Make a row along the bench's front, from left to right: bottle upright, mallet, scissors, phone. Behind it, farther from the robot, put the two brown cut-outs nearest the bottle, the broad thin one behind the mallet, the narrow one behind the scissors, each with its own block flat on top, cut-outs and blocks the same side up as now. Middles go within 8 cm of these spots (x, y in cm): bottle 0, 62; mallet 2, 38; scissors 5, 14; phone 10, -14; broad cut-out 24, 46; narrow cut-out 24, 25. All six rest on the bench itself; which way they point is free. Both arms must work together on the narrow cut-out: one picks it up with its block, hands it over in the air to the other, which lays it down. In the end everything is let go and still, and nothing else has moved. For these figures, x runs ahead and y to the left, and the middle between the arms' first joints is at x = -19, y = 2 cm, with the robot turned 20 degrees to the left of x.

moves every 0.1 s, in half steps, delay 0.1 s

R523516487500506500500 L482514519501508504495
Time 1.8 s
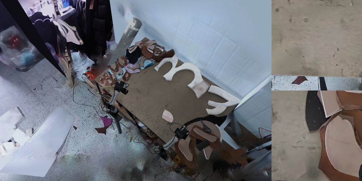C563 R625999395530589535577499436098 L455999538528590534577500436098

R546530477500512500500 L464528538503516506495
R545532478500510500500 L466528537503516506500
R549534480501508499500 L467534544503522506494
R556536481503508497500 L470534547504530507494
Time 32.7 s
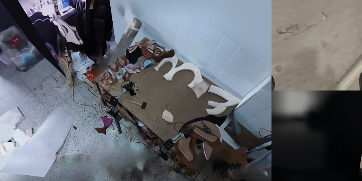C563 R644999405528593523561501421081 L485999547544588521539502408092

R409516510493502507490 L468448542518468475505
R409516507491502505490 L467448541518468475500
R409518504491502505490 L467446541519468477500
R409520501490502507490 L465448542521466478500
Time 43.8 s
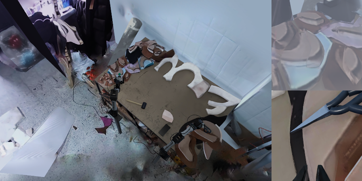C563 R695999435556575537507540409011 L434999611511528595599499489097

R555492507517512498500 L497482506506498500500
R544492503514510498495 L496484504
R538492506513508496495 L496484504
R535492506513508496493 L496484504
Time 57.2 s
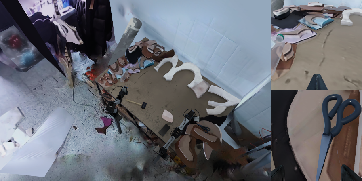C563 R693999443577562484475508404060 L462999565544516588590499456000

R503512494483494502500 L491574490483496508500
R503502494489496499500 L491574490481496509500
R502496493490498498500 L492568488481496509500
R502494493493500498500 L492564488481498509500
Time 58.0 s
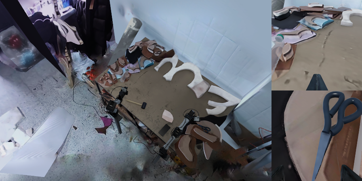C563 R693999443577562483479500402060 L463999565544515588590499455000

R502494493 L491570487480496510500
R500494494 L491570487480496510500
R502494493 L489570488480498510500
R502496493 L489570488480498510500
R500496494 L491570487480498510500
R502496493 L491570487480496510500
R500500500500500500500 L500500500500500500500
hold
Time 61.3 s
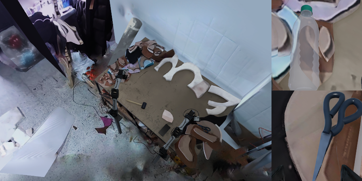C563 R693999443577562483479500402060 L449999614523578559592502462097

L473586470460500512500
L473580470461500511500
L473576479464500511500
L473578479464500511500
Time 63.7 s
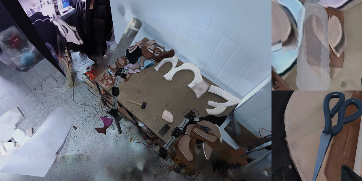C563 R693999443577562483479500402060 L445999618519585549592502461097

L498512486491500502500
L496512484491500502500
L496512484490500501500
L495516483490500501500
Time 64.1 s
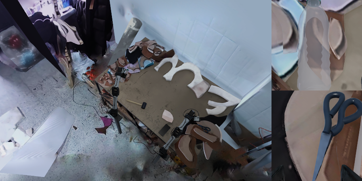C563 R693999443577562483479500402060 L445999619519585550592502461097

L498516483490500501500
L497518481490500501500
L497518481489500502500
R507518496501502504495 L492548480481500503500
R513536494503506506495 L487578477473500506500
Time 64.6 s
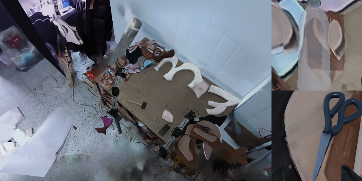C563 R693999443577562483479500402059 L445999619519584550592502461097

R513536494503506506500 L487578477473500506500
R514550495502506509495 L483606475466500507500
R516558491502506511500 L479630471460500509500
R517558489505506512500 L479636471460500509500
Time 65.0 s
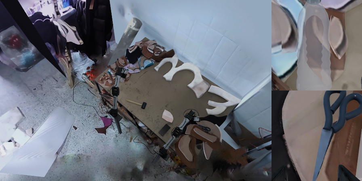C563 R694999443576563482477499403052 L445999619519586547592502461097

R518560487505506512500 L480632469460500509500
R513556491505504512500 L483616469466500510500
R513550496507504510500 L484602471470500509500
R508544500507502507500 L484592471473500509500
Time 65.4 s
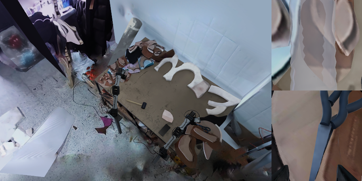C563 R696999441573566480475498403051 L444999619517590539592499461097

R508536500507502507500 L484590471474498510500
R507532499505502506500 L484590471476498509500
R507530499505502506500 L484582471476498509500
R507530499504502504500 L487580471477500507500
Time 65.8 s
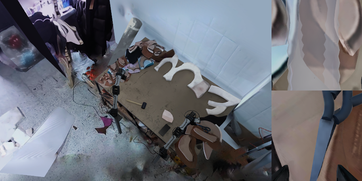C563 R696999442571567480475498403051 L444999619516591537592500461097

R507526499506502503500 L486584470476500509500
R510526499506502503500 L486588470476500509500
R510528499507502505500 L486590470476500509500
R509530498505502506500 L487590468474500507500
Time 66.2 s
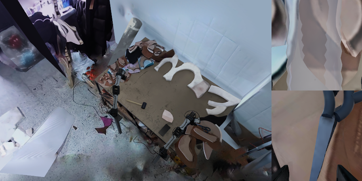C563 R696999442571568480475498403051 L444999619516592536592500461097

R507530499504502504500 L487584468474500507500
R507526499506502503500 L487580465474498507500
R507518502506502503500 L489570467477500507500
R507516502506502503500 L487562468478500506500
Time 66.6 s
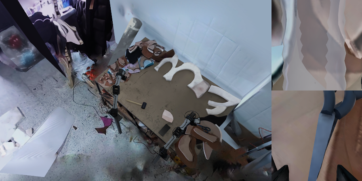C563 R696999441570568480475498403051 L444999619515592535592499461097

R507516502506500503500 L487562468478500506500
R506518497 L487562468478500506500
R506518497 L487562468478500506500
R506514497 L487562468478498506500
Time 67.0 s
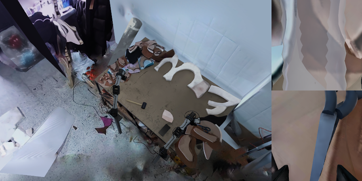C563 R697999442570568480475498403051 L444999619515592535592500460097

R506512497 L487562468478498506500
R506512497 L487558468480498508500
R504512499 L489552470481500506500
R506512497 L489550470481500506500
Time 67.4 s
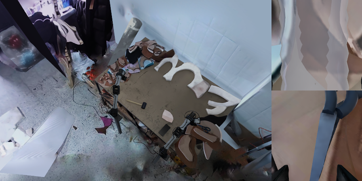C563 R697999442570568480475499403051 L444999619515593534592500461097

R504512499 L490550468481500506500
R504512499 L490548468481500506500
R506512497 L490548468480498505500
R506512497 L491548470480500505500
R504512499 L491548470480500505500
R504512499 L491546470483500505500
R504512499 L491542473483500505500
R506512497 L491540473484500504500
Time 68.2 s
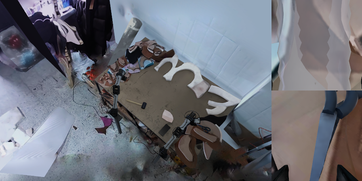C563 R697999442570568480475499403051 L443999619514593532592500461097

R506512497 L491538473484500504500
R504512499 L491538473484498504500
R504512499 L491538473484500504500
R504512499 L491538473484500504500
R504510499 L491538473484498504500
R504510499 L491538473484498504500
R504512499 L493538474484500504500
R504512499 L491538473484500504500
R504512499 L491538473484498504500
R500500500500500500500 L500500500500500500500
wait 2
L497504494
L498504491
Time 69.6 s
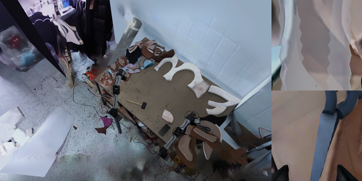C563 R697999442570568481474499403051 L443999620515593534592500460097

L498504491
R501500499 L498512489493500501500
R503500497 L496518487491500502500
L496518487491500502500
R503500497 L495524486491500502500
R504500496 L495530483489500502500
R504500496 L495532483487500504500
R504500496 L494538481487500504500
R506500495 L492544480484498504500
R506500495 L494546478484498504500
R506500495 L492546480484498504500
R505500493 L492542480486500505500
R505500493 L492538480486500505500
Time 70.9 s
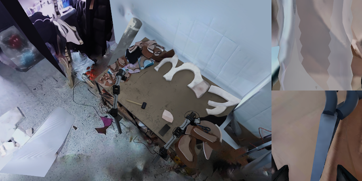C563 R697999442571568481474499403051 L443999620514593534592500460097

R505500493 L492536480487498504500
R503500494 L492536480487500504500
R503500494 L492536480487500504500
R503500494 L492536480487500504500
R503500494 L492536480487498504500
R503500494 L492536480487500504500
R503500494 L492534480487498504500
R503500494 L492534480487498504500
R503500494 L494534481487498504500
R503500494 L494534481487498504500
R503500494 L494540478487500504500
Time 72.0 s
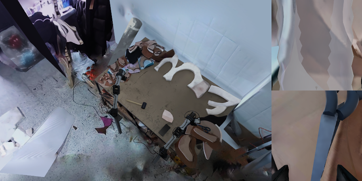C563 R697999442571568481475499403051 L443999620514593533592500460097

R503500494 L494542478487498504500
R503500494 L494544478487500504500
R503500494 L492546480489500502500
R503500494501500501493 L495540483490498504493
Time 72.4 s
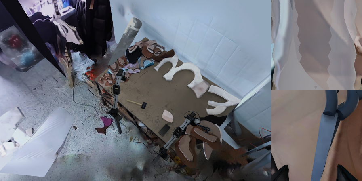C563 R697999442571568481475499403051 L443999619514594532592500460097

R503500494501500501493 L494538484491498502493
R502500493500500503486 L495528488493498504486
R500500492497502503486 L496528487491500502486
R498502491497500503486 L495524488493500501486
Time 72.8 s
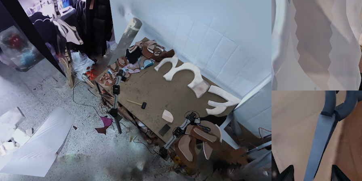C563 R698999442571568481474500403036 L443999618514594531592500460083

R494500497497500503486 L496524487493500501486
R494502503499500501486 L496524487493500501486
R493500501499498501486 L496524487491500502486
R493500501499498501487 L496524487491500502486
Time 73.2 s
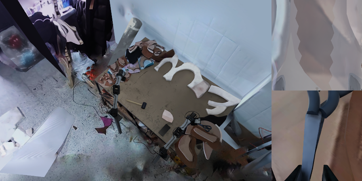C563 R698999441571568481474500403023 L443999618514594531592500460068

R493500501499498501493 L496524487493500501486
R493500501497498503493 L496524487493500501493
R493500501497498503493 L496524487493500501493
R493500501 L496524487491500502493
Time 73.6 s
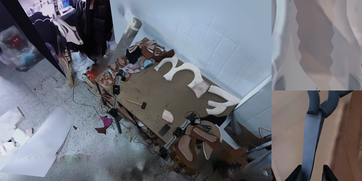C563 R698999441571568481474500403022 L443999618514594531592500460067

R493500501 L496524487491500502490
R493500501 L496524487493500501490
R493500501 L496524487493500501490
R493500501 L496524487493500501490
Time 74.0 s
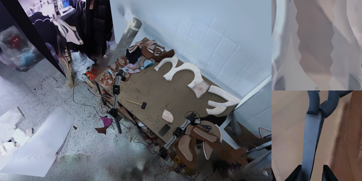C563 R698999441571568481474500403022 L443999618514594531592500460067

R493500501 L496524487491500502490
R493500501 L496522487491498502490
R493500501 L496522487491500502490
R493500501 L496522487491498502490
R494500503 L496522487491500502490
R494498503 L496522487491500502490
R494498503 L496522487491498502490
R494500503 L496522487491500502490
R494500503 L496522487491500502490
R494500503 L496522487491498502490
R492464500497494500490 L495500486496498501490
R486428497499488499490 L496478484499498499490
R482400495499484496490 L496464484501500499490
R484376501502482493490 L498450483503500497490
R494358508506482486490 L496438484504498496490
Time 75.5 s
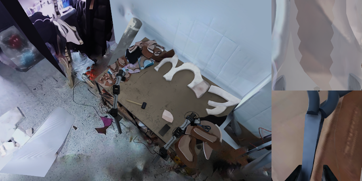C563 R695999438569570481479495402022 L443999618514594531592500460067

R501382510508488485490 L498436489507498496490
R475382512506480486490 L499414490510500493490
R452378519505472487490 L501392489515500492490
R432382527506468489490 L503380489517500492490
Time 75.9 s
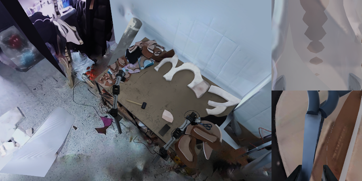C563 R692999437571569487487495401022 L442999615514594530592499461067

R433374545512468484490 L503376486517500492490
R431384555515468484490 L505384485516500494490
R453416546513476485490 L505412487510500493490
R453436543512476489490 L507420478509500495490
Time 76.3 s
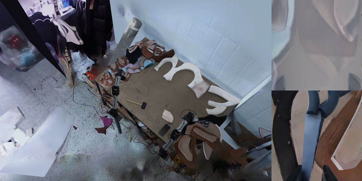C563 R680999440573568498502494400022 L442999614515592536592500461067

R447444546512476489490 L507418469507500493490
R441444548512474489490 L510410466510500493490
R446452560515476487490 L514400462512500495490
R459464567518478487490 L519404461513500494490
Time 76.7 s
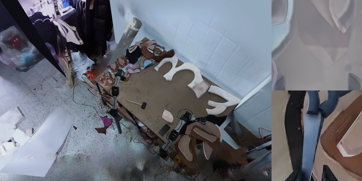C563 R671999443571570505514493401022 L442999610515592535592500461067

R473478562518484487490 L517418460510498493490
R485482552516488488490 L520434466507500493490
R491478546516492488490 L521444473506500495490
R492474545516492488490 L521450475507500496490
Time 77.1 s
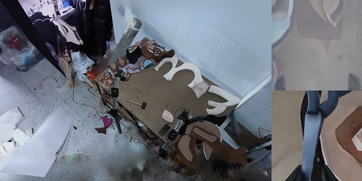C563 R665999449571569511522494403022 L442999605516592537592500461067

R492476542516494488490 L518454473507500496490
R493482539515494489490 L518452475507500496490
R494482538513494491490 L516446482510498496490
R494480538513494491490 L515446487510498496490
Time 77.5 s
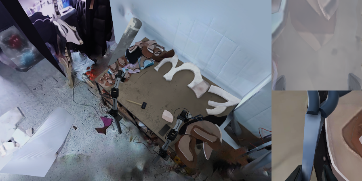C563 R664999451571569514524495403022 L444999601516592535592499460067

R494482538513494491490 L515448484510498496490
R494486538513496491490 L513450485510498496490
R497486532512496492490 L512452489510498496490
R500482530512498492490 L509452495511498498490
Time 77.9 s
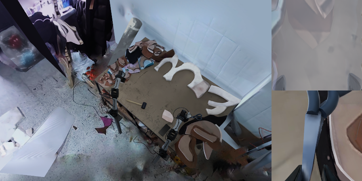C563 R662999453571568516526495404022 L445999599516592535592499461067

R503482527512498492490 L509454498511498498490
R503484524510498491490 L509456498511500498490
R503484524510498491490 L507454499511500498490
R503484524509498492490 L508454500511500498490
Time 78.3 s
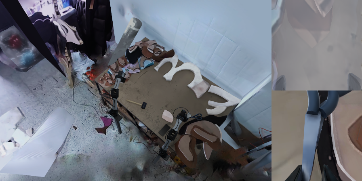C563 R662999454571568517527496404022 L445999599516593534592498461067

R503480524512498492490 L508452500511500498490
R503478524512500492490 L508452500511500498490
R503478524512500492490 L508452500511500498490
R503480524512500492490 L508452500511500498490
R503478524512498492490 L508452500511500498490
R503478524512498492490 L507456502511500498490
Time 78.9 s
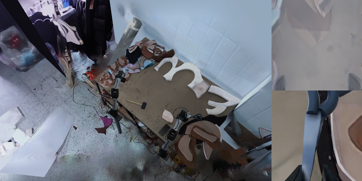C563 R662999454571568517527496404022 L445999598516592535592498461067

R503478524512500492490 L504464502509498498490
R503478524512500492490 L503480503
R503478524512500492490 L501494504
R503478524510500491490 L501496504
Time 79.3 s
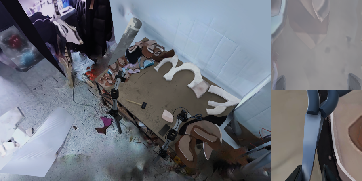C563 R662999454571568517527496404022 L446999598517591538592499461067

R503478524510500491490 L501496504
R505480523509500492490 L501496504
R506482519509500492490 L500496506
R509482516509500492490 L501496504
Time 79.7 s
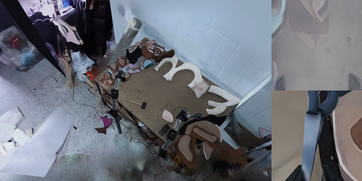C563 R662999455572568518528496404022 L446999598517591538592499461067

R508482515509500492490 L501496504
R508484515507500493490 L501496504
R506484513506500495490 L501496504
R505486512506500495490 L500498506
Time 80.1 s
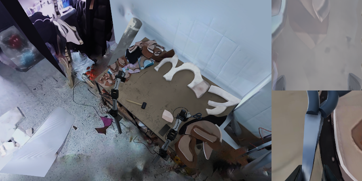C563 R662999455572567519528497404022 L446999598517591538592499461067

R505486512506500495490 L500498506
R505486512506500495490 L498498504
R505486512506500495490
R505486512506500495490
R505486512506502495490
R504488510506502495490
